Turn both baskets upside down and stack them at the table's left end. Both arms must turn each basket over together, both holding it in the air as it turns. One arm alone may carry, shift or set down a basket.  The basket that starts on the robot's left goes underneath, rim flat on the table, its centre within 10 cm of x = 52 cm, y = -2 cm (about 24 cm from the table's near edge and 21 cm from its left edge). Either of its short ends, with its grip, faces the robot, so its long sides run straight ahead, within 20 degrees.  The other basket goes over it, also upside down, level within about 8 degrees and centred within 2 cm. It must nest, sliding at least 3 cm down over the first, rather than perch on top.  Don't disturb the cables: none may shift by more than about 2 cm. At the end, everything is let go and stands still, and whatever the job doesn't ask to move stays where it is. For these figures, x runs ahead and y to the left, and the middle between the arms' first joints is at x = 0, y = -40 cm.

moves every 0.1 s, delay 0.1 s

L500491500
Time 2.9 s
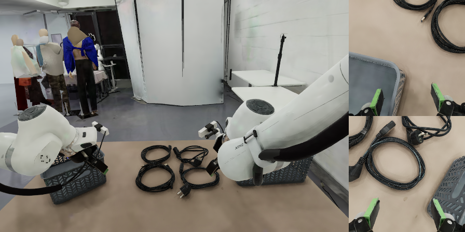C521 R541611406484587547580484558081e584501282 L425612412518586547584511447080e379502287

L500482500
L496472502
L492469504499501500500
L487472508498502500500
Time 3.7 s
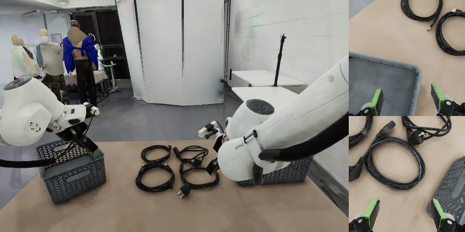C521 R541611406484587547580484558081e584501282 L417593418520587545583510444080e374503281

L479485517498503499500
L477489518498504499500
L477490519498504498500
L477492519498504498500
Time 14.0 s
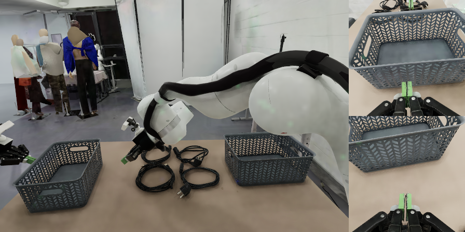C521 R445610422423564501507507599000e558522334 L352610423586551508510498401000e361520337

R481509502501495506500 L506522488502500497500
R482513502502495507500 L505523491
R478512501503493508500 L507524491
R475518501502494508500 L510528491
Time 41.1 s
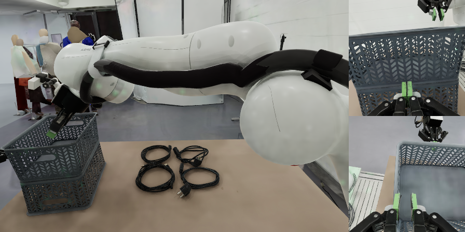C521 R407559389431572498490493599011e546518317 L351592414599500511511499401000e345525334

R522502509496499517494 L505501501
R528509519496499519500 L505501501
R527508519496498518500 L506500501
R520509516496498519500 L505500501
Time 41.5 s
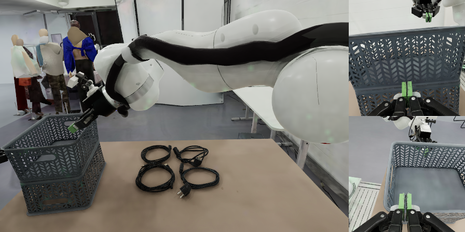C521 R417560396415553494490496599000e555513317 L353592414599500511511499401000e345525334

R518513518496499519500 L505500501
R516517521497499519500 L505501501
R513518522497499519500 L505501500
R507512512498499511500 L504501500
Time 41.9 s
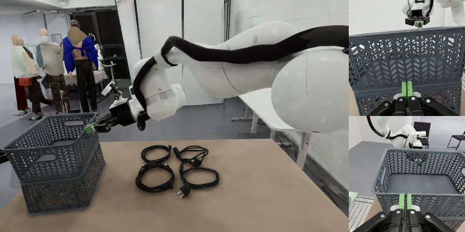C521 R425565405404527491490498599000e559514322 L354592415599500511511499401000e346524334

R503515512498499509500 L503500500
R500516514497499510500 L504500501
R502523519497499512500 L504500501
R501527520498499510500 L505501501
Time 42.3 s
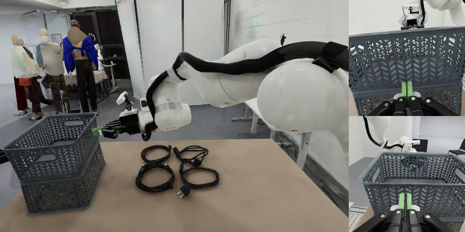C521 R427572412401511490490499599000e559519331 L355592415599500511511499401000e346524333

R494522515499500507500 L504501500
R492519509499500504500 L504500500
R493519508499499503500 L503500501
R495516506 L503500501
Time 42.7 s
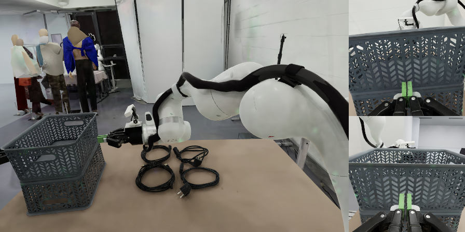C521 R426581419401501489489500599000e557528341 L357592415599500511511499401000e347524333

R494516504 L504501501
R494514503 L504501500
R497507502 L502500500
R497507501 L501500500
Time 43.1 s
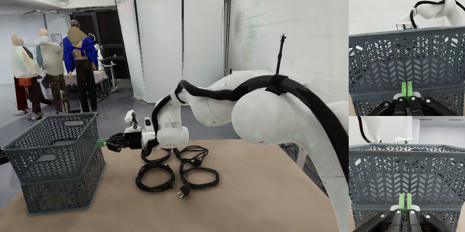C521 R424587421401500489489500599000e555533344 L357592415599500511511499401000e347523333

R497508499 L501500500
R496509500 L502501500
R497508500 L502501500
R497507500 L502500500
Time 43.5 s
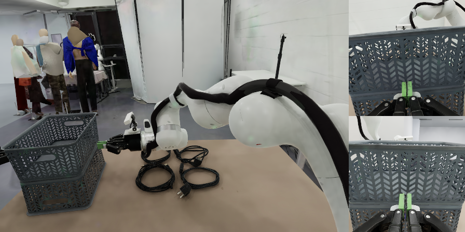C521 R423589422401500489489500599000e554535345 L358592415599500511511499401000e347523333

R497508500 L502500501
R497507500 L502500501
R498504499 L502501500
R499502498
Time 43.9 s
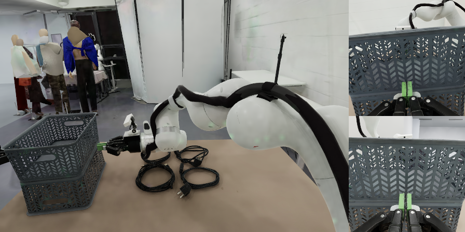C521 R422591423401500489489500599000e554537346 L358592415599500511511499401000e347523333

R500501498
R500502498
R500501498
R500501498
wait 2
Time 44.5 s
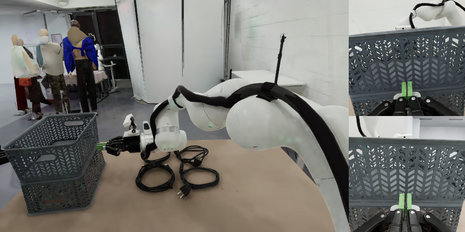C521 R422592422401501489489500599000e553537346 L358592415599500512512500401000e348523333

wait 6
R495500501 L505500502
R489500502 L510500504
R485501502 L513500504
R486501501 L512500503
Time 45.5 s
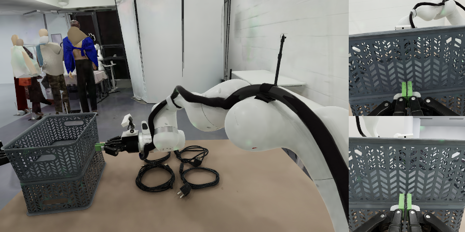C521 R419592422401501489489500599000e552538346 L361592416599500511511500401000e348522333

R490500500 L510500502
R492499499500500501500 L509500502
R492500497 L508499502
R491500496 L509499502500501499500
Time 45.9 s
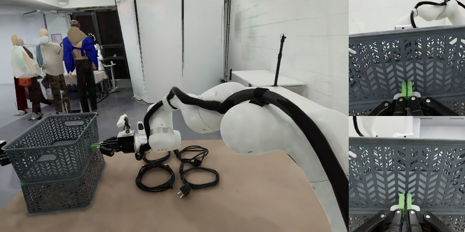C521 R416592422401501489489500599000e550540347 L364592416599501512512500401000e350521332

R491494496 L509493502
R491488496 L509488502
R492475495496499500500 L509475501496502499500
R492467493492499500500 L509467501492502498500
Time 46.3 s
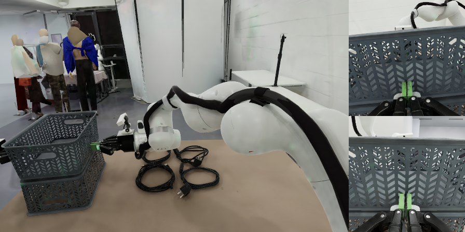C521 R416589422401500489489501599000e551539346 L364589416599500512512499401000e351520331

R492460493487499499500 L509460501487501497500
R492458493483499498500 L509459501483501497500
R493456493482499498500 L510456501482501497500
R493456494482500498500 L510455501482502497500
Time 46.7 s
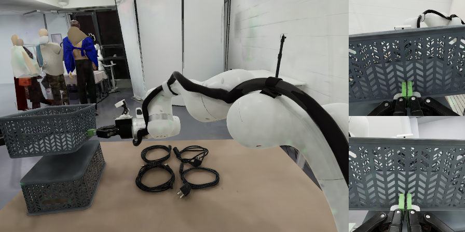C521 R416572422401500488489523597000e552533342 L364573416599501512512477403000e354515325

R492460494482500498500 L510458501481502497500
R492461494481499498500 L509461501481502496500
R492468495481499498500 L509467501482501496500
R492475494482499497500 L509473501482501497500
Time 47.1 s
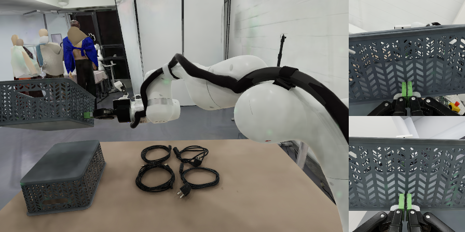C521 R416555422401500489490550586000e554528339 L364556416599500512510450414000e358512320

R492489494475499496500 L509486502475502496500
R492496494468499496500 L509493502468502495500
R492501495462499496500 L509499502461502494500
R492499495457499495500 L509497502457502494500
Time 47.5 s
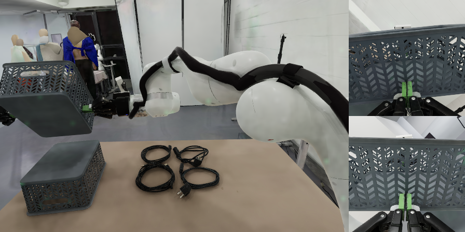C521 R416551422401500489494582557000e554527337 L364552416599500512507418443000e359511318

R492497495455499495500 L509496501455502494500
R492498495454499494500 L509497501454502494500
R492499494454499494500 L509497501454501494500
R492498495454499494500 L509497501454502493500
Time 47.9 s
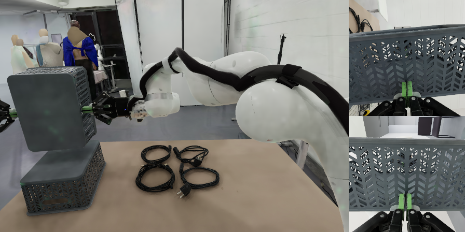C521 R416551422401500489502599489000e554528338 L364552416599501512499401511000e359511318

R492497495455499495500 L509497501455502493500
R492498495456499495500 L509497501456502494500
R492498494461499496500 L509497502461501495500
R492497494466499497500 L509496501465502495500
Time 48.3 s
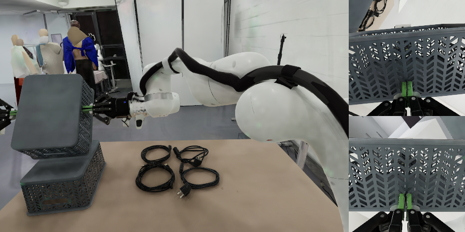C521 R416552422401501489508570429000e554528338 L364552416599500512492430571000e359511319

R492500494474500496500 L509501501473501497500
R492504494481500496500 L510504501481501499500
R492510494484501494500 L510511502483500502500
R492515494484502492500 L511513501482499504500
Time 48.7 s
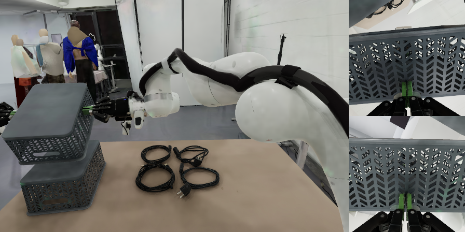C521 R416553422401503490511538408000e554528338 L364554416599503513490462592000e359511319

R492519494485502489500 L510516500483499506500
R492519493486501488500 L510516499484499506500
R492518494488501489500 L510519501485500507500
R493515495491500491500 L510517502488500507500
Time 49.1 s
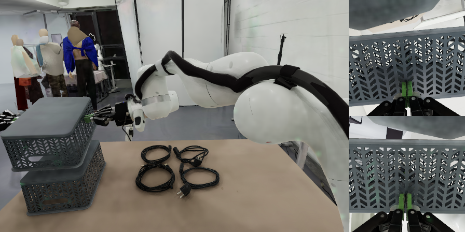C521 R416562422402517491511514402000e552527337 L364561415598516514488486598000e361510317

R492509495494500494500 L510510502492501505500
R491507495496499495500 L509506501495501503500
R491506495496499496500 L509507501495502503500
R491506495497499496500 L509507501496501503500
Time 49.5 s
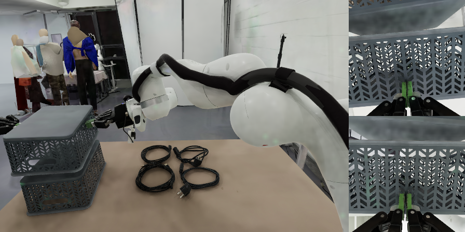C521 R416567422404527490511504401000e551528337 L364567415596526512488496599000e362509317

R492504496498500497500 L510505502497501502500
R491501495 L510503501
R491502495499499499500 L510503501498502501500
R492504494499499498500 L510504501498502502500
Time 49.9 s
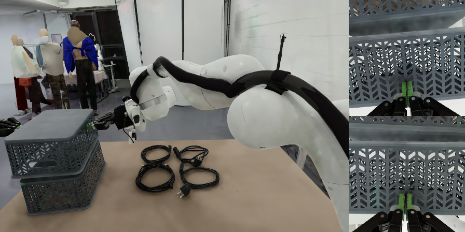C521 R416570422406531490511501401000e550529337 L364570415594531512488499599000e362509317

R492505495499499497500 L510505502498501502500
R491500495 L510501502
R491497495 L510499501
R491497495 L510497501
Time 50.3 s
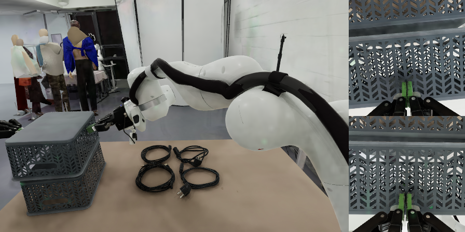C521 R417572422407535489511500401000e549529337 L364572416593534511488500599000e363509317

R491498495 L510497501
R491497495 L510497501
R491497495 L510497501
R491497495 L510497501
R491497495 L510497501
R491497495 L510497501
R492497496 L510497502
R492497497498500502500 L511497504498503499500
R492501496 L511502504498503499500
R492505495 L510506503
R491511494 L510512501
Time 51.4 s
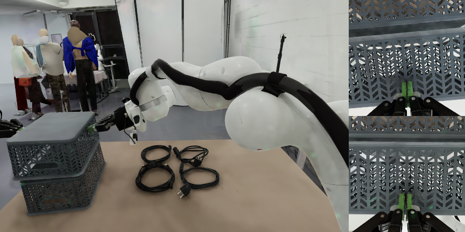C521 R417573422407535490511499401000e549530337 L364573416593535509489501599000e362510318

R491513495 L510514501
R491517495 L510518502
R491519495 L510521502
R491520495 L510522502
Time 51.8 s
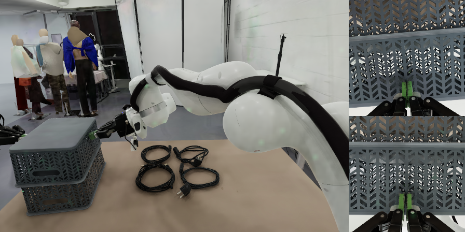C521 R417581422407535489511498401000e549532338 L364580416593535509489502599000e361511320

R491519495 L510521501
R491515495 L510518501
R491512495 L510515502
R492508495 L511510502
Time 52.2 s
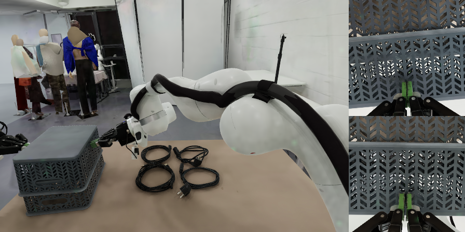C521 R417590422407534489511498401000e548534340 L364589416593535509489502599000e360512323

R492507495 L511508502
R500500500 L500500500500500500500
R500500500 L500500500
R497500497 L498500500
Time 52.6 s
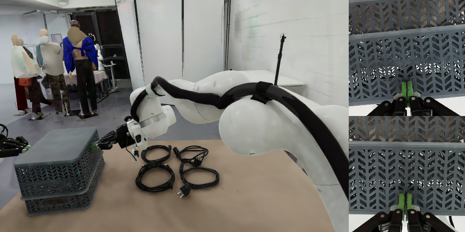C521 R416591422406534489511498401000e548535341 L363591416593535509489501599000e360513324

R497502498
hold
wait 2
R504500501 L495499500
R509500502 L490499499
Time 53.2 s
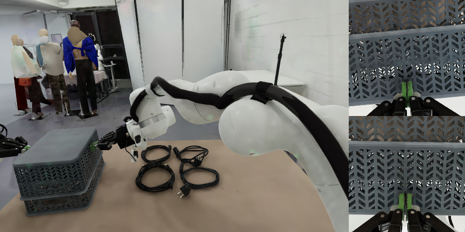C521 R416592421406533489511498401000e548534340 L363591416593535510489502599000e359513324

R520495502 L480495497
R526489502 L475490496
R527476501500500499540 L473477496500500500540
R524467501500500499540 L476467497500500500540
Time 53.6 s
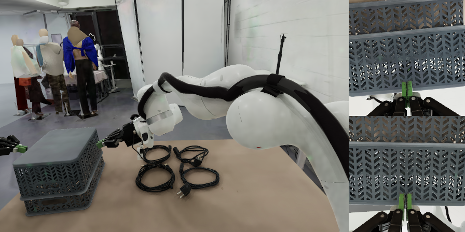C521 R424589423406533489511499401002e552530339 L355588415593535510489502599001e357514325

R518465500500500499540 L482464498500500500540
R515468500499499500540 L486466497500500500540
R508485500499499500540 L493482499500500500540
R503497500500500499540 L498494500500500500540
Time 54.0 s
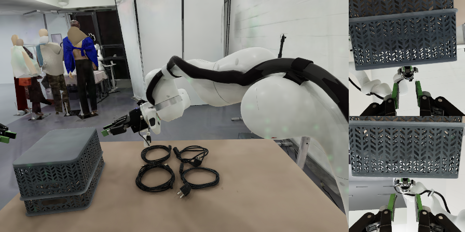C521 R431575423406533489511498401034e556524335 L348575414593535510489501599033e356514323

R499504500500500499540 L501502500500500500540
R499501500500500500534 L500501501500500500534
R500499501500500500525 L499500501500500500525
R500500500500500500516 L499500500500500500516
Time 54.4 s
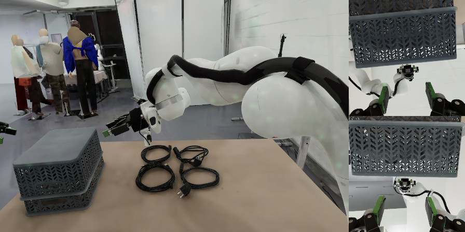C521 R431575423407534489511498401070e557523335 L348574414593535509489502599069e356514323

R500500500500500500507 L499500500500500500508
hold
hold
hold
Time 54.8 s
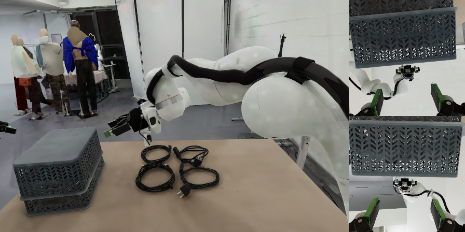C521 R431575423407534489511498401081e557523335 L348574414593535509489502599081e355514324

hold
hold
hold
hold
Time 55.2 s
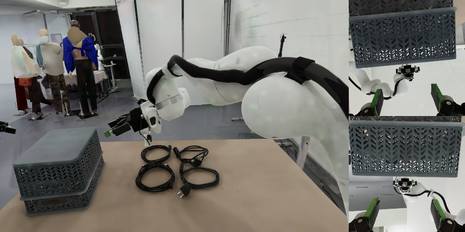C521 R431575423407534489511498401081e557523335 L347574414593535509489502599081e355514324

hold
hold
hold
hold
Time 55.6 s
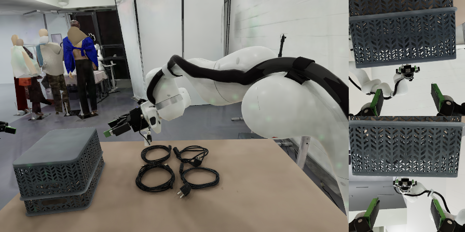C521 R431575423407534489511498401081e557523335 L347574414593535509489502599081e355514324

hold
hold
hold
hold
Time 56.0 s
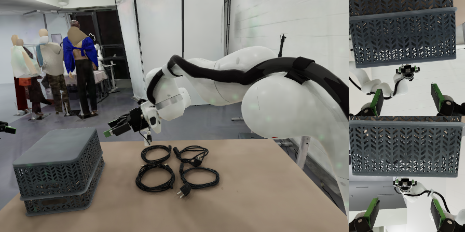C521 R431575423407534489511498401081e557523335 L347574414593535509489502599081e355514324

done
